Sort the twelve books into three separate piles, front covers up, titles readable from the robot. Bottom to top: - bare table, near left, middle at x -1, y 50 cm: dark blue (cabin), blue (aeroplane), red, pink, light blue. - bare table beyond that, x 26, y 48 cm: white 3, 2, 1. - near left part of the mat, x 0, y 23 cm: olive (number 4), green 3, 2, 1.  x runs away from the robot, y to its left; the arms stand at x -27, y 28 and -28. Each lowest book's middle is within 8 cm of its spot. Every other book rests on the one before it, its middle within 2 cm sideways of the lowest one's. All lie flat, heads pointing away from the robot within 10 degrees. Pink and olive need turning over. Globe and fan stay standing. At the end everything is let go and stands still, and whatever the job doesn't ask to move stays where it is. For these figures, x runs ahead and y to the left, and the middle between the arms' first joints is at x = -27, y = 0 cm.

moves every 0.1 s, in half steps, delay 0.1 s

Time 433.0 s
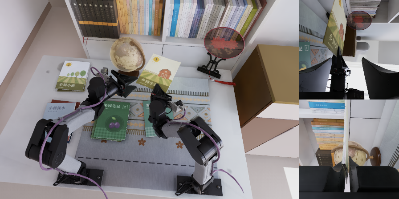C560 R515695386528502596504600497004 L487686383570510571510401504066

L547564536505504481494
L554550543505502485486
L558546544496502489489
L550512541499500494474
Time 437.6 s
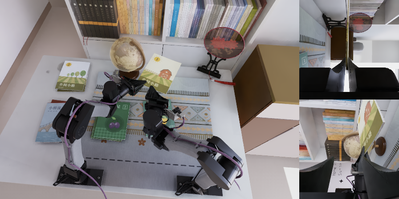C560 R507679368524502597506600497059 L497695393571499570500400499004

R512478498503508505500
R512478498503508505500
R512482498501508504500
R508488499501506504500
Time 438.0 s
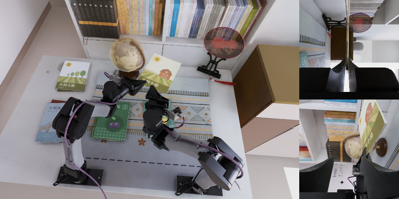C560 R508678368527501596506600497059 L497695393571499570500400499004

R504494499
hold
hold
hold
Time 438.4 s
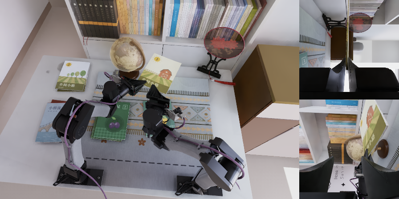C560 R509677367529501596504600498059 L497695393571499570500400499004

hold
hold
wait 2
R494502509494492485500 L480496489493510507496
R489502516490484472500 L459492477484522512496
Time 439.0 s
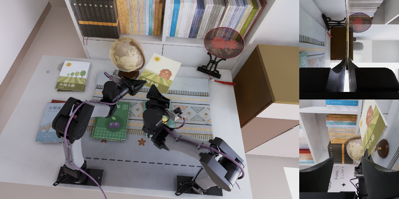C560 R509677367529501596504600497059 L497695392572502570501400501004

R486500522486478461491 L441488464483532517496
R488496524485474455491 L430484458489536518496
R486496524485472455490 L431488452492540521496
R484496522487470453495 L433488449495542519496
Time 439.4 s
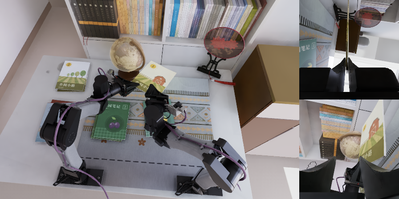C560 R508677370519505598524597491049 L486697386579521558512403519004

R488498514491476466500 L457478467506534511496
R488500512489476466495 L456470472513532508496
R490500513488474462495 L448474471508534511496
R492494513486472459493 L430482472508532513496
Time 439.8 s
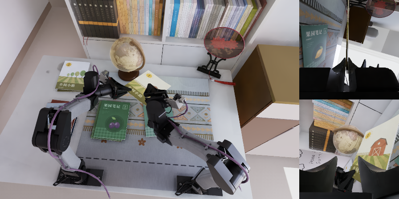C560 R506678372509510599542590487042 L477698378584532544522406526004

R492492509487470457495 L424478481514530510496
R493492505487468457493 L423478487519528509496
R493494503485466457495 L420482493521526508496
R494494501486468461493 L416490504521522506496
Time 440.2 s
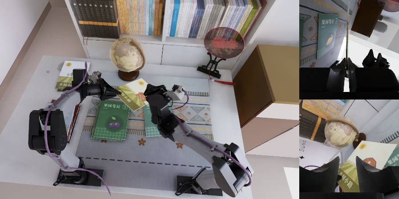C560 R506678373498520598562577485034 L463697374585540534531409528004

R494490499489470468500 L413504514518518503496
R496492499490474472500 L422516518514514500496
R498492498490476474500 L425520526514508498496
R501492496490476474500 L424516532513502496496
